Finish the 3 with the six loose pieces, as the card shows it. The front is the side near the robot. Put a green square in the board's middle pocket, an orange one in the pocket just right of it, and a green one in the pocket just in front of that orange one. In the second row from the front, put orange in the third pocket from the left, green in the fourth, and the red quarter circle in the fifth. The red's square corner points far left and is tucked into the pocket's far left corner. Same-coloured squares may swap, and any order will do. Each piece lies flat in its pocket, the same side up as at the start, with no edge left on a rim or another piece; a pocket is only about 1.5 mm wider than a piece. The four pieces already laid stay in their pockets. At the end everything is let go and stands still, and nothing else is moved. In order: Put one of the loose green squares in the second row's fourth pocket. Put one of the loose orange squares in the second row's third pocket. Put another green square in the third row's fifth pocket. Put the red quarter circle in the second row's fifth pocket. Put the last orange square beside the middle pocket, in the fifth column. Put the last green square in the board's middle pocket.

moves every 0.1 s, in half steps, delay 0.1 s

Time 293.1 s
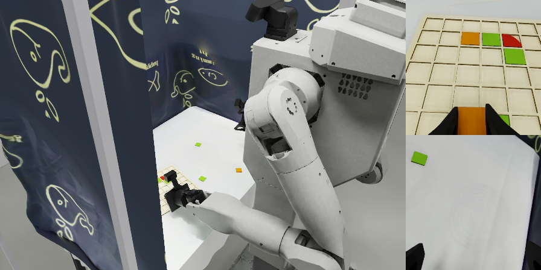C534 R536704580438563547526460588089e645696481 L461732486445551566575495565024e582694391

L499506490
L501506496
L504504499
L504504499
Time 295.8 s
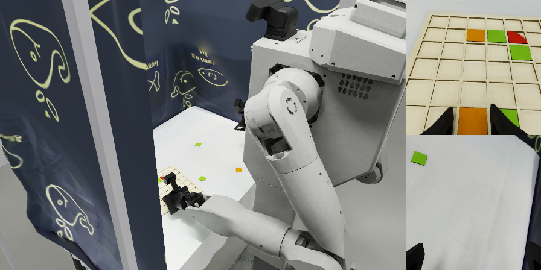C534 R536704580438563547526460588089e645696481 L460733484445551567575496565032e582694390

hold
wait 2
L500488500500500500507
L500478500500500500507
L508472506498508501514
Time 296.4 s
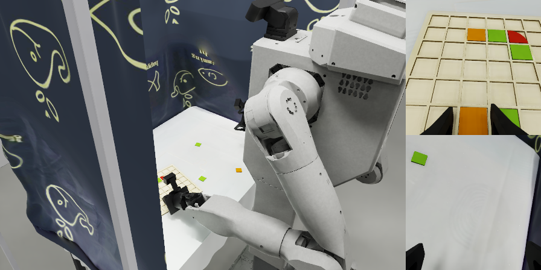C534 R536704580438563547526460588089e645696481 L460732484445550567575496566035e581694389

L514474515498516501511
L532484529495536503506
L548490541491552506500
L555492545490560509500
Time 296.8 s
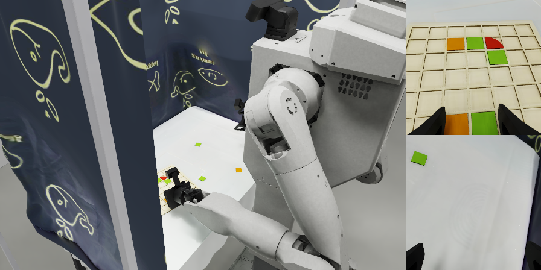C534 R536704580438563547526460588089e645696481 L465728488456552574585497553047e576693383

L553490546488562509500e386494429
L552492548490562509500e377496439
L533494533493542506500e409496462
L531496531492544508500e401496470
